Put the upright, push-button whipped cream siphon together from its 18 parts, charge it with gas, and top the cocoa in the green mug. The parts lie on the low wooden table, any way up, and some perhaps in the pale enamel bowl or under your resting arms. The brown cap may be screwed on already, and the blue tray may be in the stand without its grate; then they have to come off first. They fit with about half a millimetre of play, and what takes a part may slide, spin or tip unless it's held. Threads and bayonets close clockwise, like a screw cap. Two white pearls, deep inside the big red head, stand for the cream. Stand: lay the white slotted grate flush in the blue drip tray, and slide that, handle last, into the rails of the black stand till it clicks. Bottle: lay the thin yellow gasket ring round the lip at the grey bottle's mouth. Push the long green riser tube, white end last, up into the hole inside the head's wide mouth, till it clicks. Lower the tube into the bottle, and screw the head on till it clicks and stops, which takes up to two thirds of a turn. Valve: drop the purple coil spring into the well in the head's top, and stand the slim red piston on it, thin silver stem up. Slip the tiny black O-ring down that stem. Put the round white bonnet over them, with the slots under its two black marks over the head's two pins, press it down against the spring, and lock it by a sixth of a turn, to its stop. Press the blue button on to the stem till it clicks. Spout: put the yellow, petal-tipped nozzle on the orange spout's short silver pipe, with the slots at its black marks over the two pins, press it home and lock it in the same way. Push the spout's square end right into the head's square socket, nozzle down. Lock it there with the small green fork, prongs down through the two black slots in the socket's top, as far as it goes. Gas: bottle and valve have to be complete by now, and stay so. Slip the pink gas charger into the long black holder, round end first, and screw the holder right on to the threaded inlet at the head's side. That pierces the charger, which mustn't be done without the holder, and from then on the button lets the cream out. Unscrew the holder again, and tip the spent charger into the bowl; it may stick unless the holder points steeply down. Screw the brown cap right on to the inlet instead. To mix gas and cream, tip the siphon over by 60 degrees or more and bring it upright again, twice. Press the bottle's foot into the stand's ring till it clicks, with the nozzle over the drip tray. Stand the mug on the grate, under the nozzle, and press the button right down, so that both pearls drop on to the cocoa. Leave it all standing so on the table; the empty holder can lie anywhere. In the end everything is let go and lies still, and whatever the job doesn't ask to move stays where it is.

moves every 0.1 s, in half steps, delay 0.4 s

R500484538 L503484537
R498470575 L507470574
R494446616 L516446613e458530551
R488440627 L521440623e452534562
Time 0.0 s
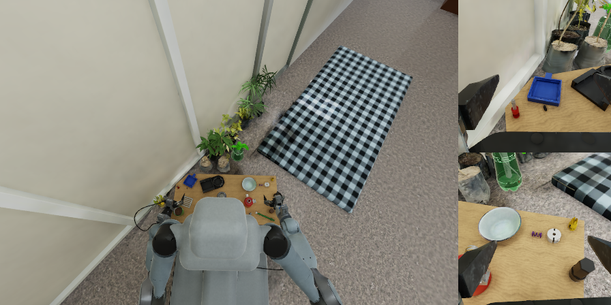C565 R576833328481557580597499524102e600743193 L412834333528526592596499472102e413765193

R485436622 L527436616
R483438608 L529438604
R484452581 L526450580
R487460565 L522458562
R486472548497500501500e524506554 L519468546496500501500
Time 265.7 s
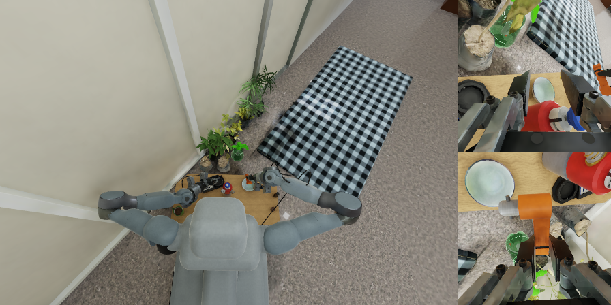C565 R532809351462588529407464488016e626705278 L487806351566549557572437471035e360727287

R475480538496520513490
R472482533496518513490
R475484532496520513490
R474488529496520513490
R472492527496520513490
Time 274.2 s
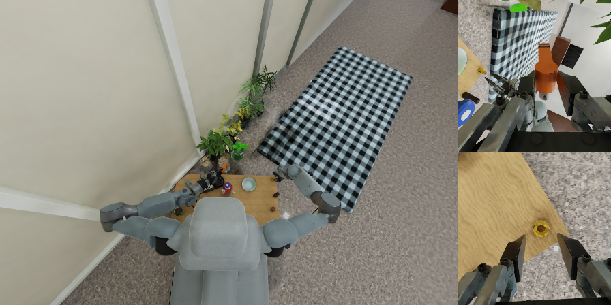C565 R596863361478596514552500585039e622733281 L492790355572527564497409542024e360739274

R494500498
R494500498
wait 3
R495516503
R491530503
R491530503
R495526503
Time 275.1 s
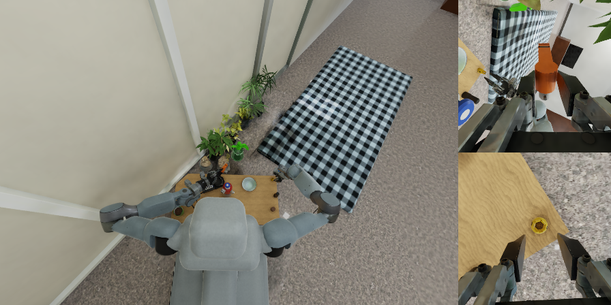C565 R595863361477596514552500585039e621733282 L493790355572527564497409542024e360740274

R499522504
R497520501
R500514500
R498514499
R498514499
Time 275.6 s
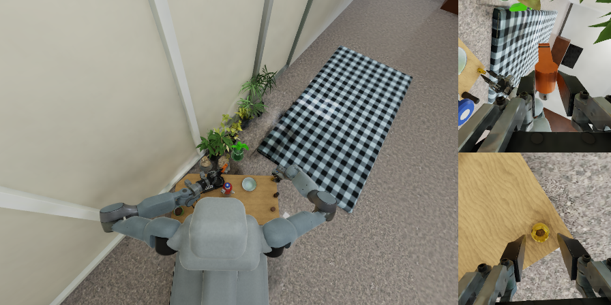C565 R593869363477596514552500585039e619736284 L493790355572527564497409542024e360740274

R496516499
R498516499
R499512497500500500461
R501506498500500500461
R503502499500500500472
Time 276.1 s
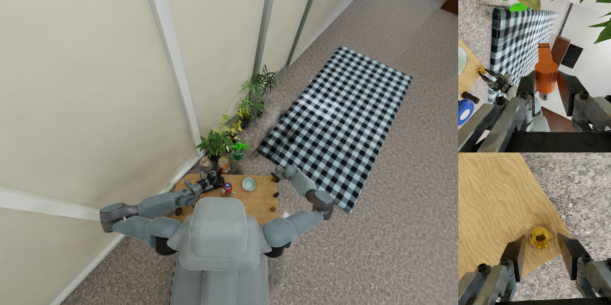C565 R592872363477596514552500585039e618738285 L493790355572527564497409542024e360740274

R503502499498500499477
R503502499498500499477
R503502499501500498477
hold
R501502496
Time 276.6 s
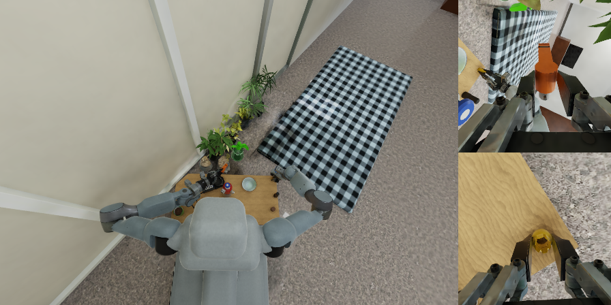C565 R592873363477596514552500585023e617739286 L493790355572527564497409542024e360740274

R501504496
R501502496
R501502496
R501502496
hold
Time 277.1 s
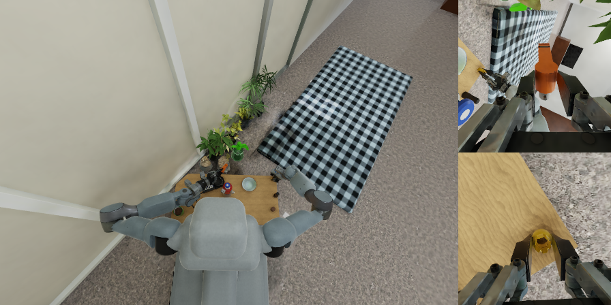C565 R592873363477596515553500585023e618738285 L493790355572527564497409542024e360740274

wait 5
R492472498502490501490 L501512509
R484440497506482502490 L502524520
R456430505517460506490 L498530527
R429440504525440506490 L498524527e511528493
R418450492525434506490 L497528522e513534487
R422448493528436505490 L496536520
R427448497530438504490 L494562517
R423448496532438504490e512490477 L497578516
R423448496535438503490e511494474 L494584511e525548483
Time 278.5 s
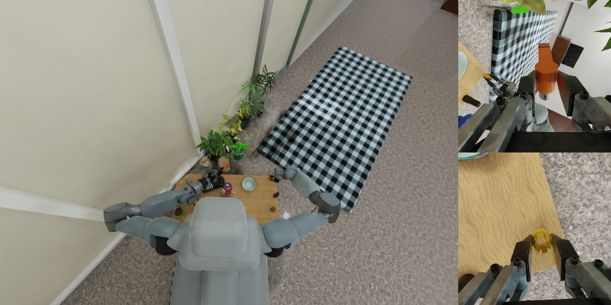C565 R582861361469594517516487598023e622732281 L494795359573526563497409542024e363745274

R425446498537440504490 L493576508e525546476
R423446498537440502490 L491544508
R425446498540442500490 L492518506
R423446496542442499490 L494502504
R427448493542444499490 L497500503
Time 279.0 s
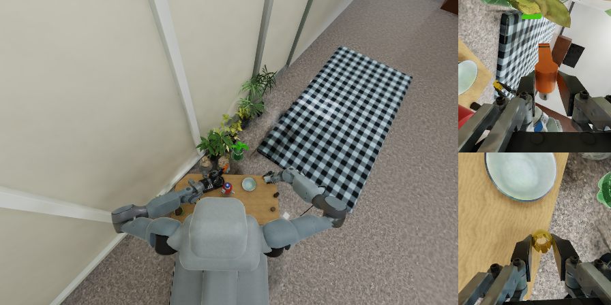C565 R565849359457587523462459583024e625728276 L494811362573527563497409542024e367754273

R425446492542446499490 Le503510484
R427448493543446497490 Le504512482
R427448493546448496490
R426446495547450497490e502504488
R427446493550450495490e502506488
